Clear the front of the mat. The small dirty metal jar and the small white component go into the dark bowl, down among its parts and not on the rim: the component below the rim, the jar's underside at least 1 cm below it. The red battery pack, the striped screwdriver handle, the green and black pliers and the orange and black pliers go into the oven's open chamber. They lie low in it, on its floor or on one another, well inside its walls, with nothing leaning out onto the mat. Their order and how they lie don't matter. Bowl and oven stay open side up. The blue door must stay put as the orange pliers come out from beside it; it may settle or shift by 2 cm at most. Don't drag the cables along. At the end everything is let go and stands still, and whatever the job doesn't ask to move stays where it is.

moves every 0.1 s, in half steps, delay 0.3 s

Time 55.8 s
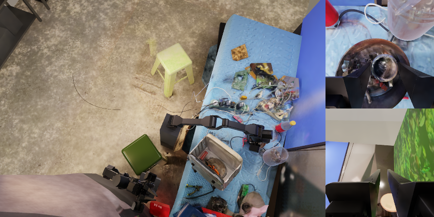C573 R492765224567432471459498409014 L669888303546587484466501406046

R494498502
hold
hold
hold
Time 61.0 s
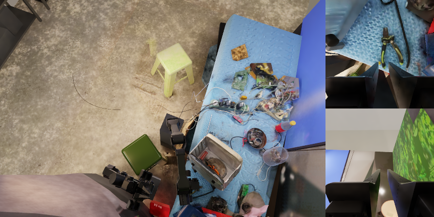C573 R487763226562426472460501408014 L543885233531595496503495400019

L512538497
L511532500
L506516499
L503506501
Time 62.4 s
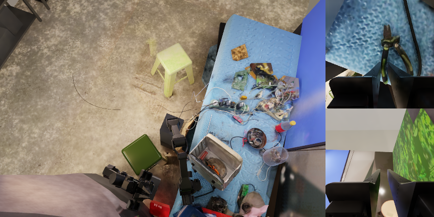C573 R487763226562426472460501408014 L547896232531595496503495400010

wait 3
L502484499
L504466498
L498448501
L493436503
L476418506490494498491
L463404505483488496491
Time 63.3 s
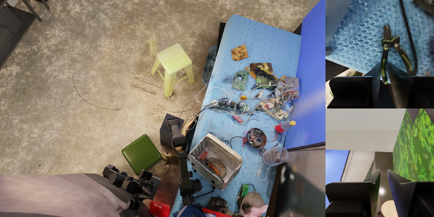C573 R487763226562426472460501408014 L547892232531595497503495400010

L457388512479486496491
L460380519477488497491
L468374527474488496491
L470374532473488499491
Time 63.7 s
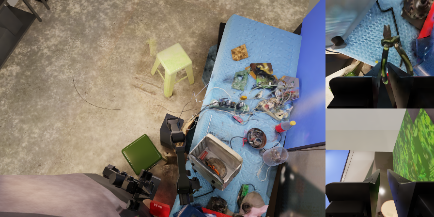C573 R487763226562426472460501408014 L543878233532594492507490401010

L478374540473490499491
L481374543473490499491
L494378551472488501491
L500380556471486504491
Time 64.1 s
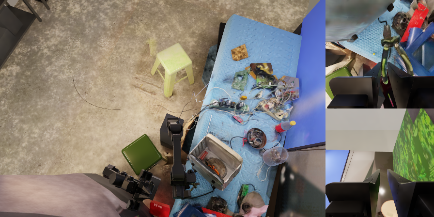C573 R487763226562426472460501408014 L535850238536591478515471406010

L528398569473480507491
L551416578475476513491
L579454581482474519491
L592480578487472525491
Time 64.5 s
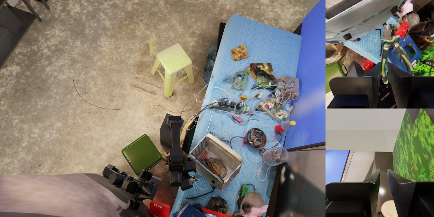C573 R487763226562426472460501408014 L535826248537585464524454415010

L593504569493474525491
L586510559495476524491
L568514547495482519491
L557512536496486517491
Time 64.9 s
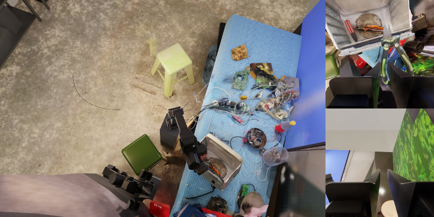C573 R487763226562426472460501408014 L550818263533586461546449428010

L539510525498490512491
L529506518500492509491
L512504508
L503502503
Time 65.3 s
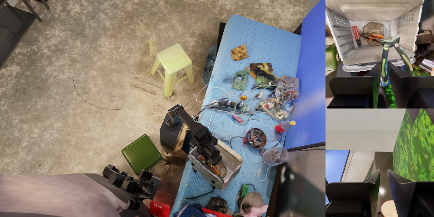C573 R487763226562426472460501408014 L562820271527588462560454435010

hold
hold
hold
hold
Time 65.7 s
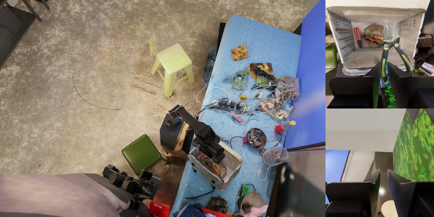C573 R487763226562426472460501408014 L566820274525589463564456437010

L507518497502498499506
L517538493504496498500
L525564487507494497500
L530578485511492495500
L531586482509494496500
L527584477506496498500
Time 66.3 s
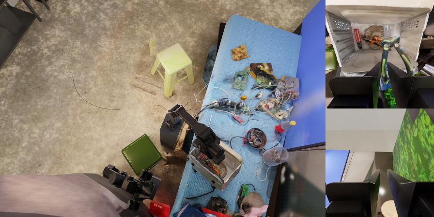C573 R487763226562426472460501408014 L568826273526590465565457437010

L524586474
L523584473500498500500
L524586474
L522584475498498501500
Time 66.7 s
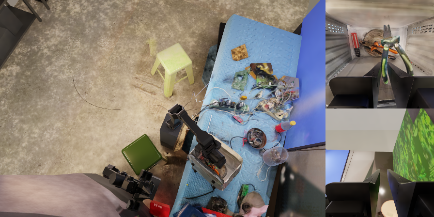C573 R487763226562426472460501408014 L573842269529591470566459438010

L519576479
L515564480
L513554484
L514548487
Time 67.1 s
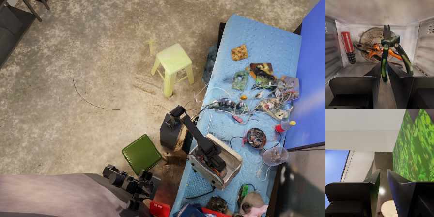C573 R487763226562426472460501408014 L577857265529591470567458438010

L510538489
L507530491500498500500
L503518497501498502515
L502506499500500500515
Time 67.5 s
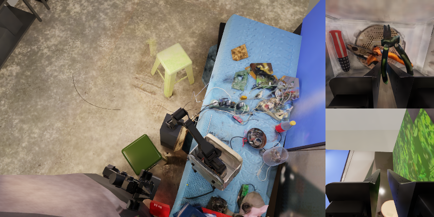C573 R487763226562426472460501408014 L580870261529591470567458439010

L500500500500500500510
hold
hold
hold
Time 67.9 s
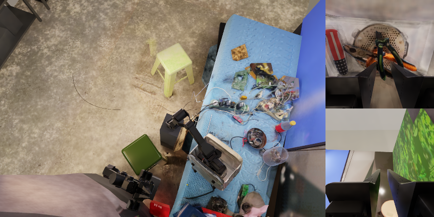C573 R487763226562426472460501409014 L581872260529591470568458439027

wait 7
R515506494502500506500 L494478507
R528510488503500512500 L490456511
R552518480505502522500 L484430518
R565524474505504526500 L479418522500502500500
R581536465508504534500 L477410527
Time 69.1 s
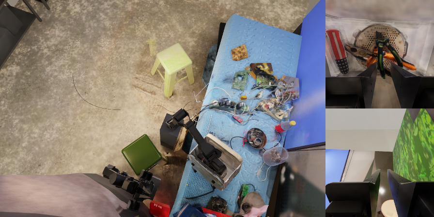C573 R487763226562427472460501409014 L581871261529591471568459439024

R591544463509502540500 L476410526501504497500
R601558461509502546500 L477410527
R606568458509504551500 L478412529
R609582459509502557500 L490414552508518492500
